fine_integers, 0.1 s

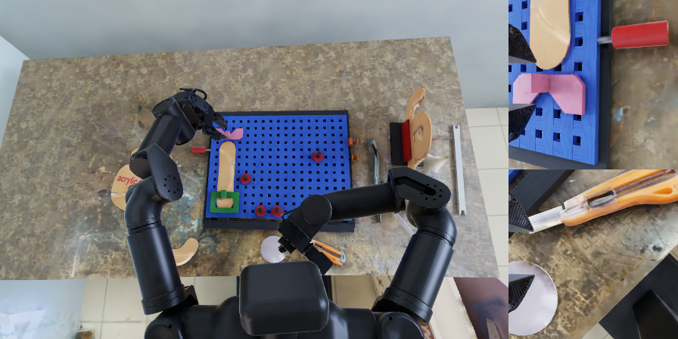R 206 -34 47, 0 6 -100, -71 70 4, 43. L 609 208 80, -1 -35 -94, 100 -2 0, 42. Camera 145 -14 1127, 28 9 -95, 1 -100 -9
20622,-3399,4727,-12058,28783,831,4334,60878,20765,8007,20536,20074,-3723,4203

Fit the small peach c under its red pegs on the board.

22497,-7129,6221,-11051,28833,1185,4176,60878,20757,8006,20547,20056,-3724,4272
